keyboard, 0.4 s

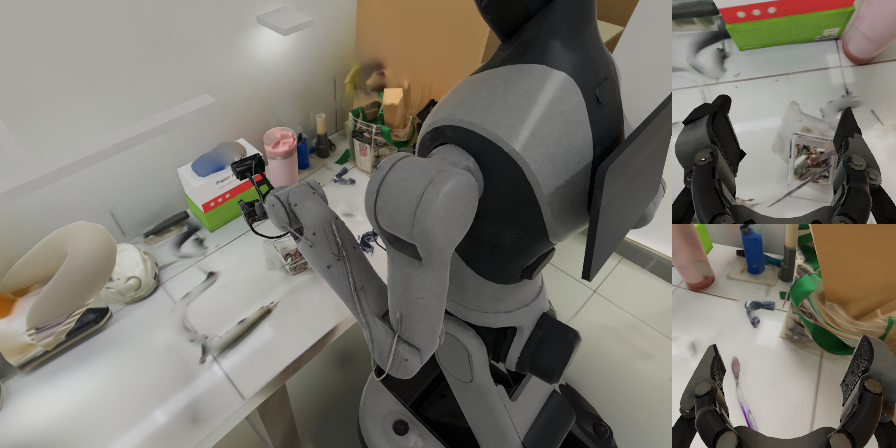R 203 702 963, -78 32 54, 55 -6 83, 106. L -186 701 701, -46 63 63, 81 0 58, 79. Camera 893, 0 74 67, 100 0 0

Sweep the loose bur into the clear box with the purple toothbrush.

R> a23 f23 s50 k2 q7 l8 x1 L> d42 f19 s25 k2 e1 l3 x29
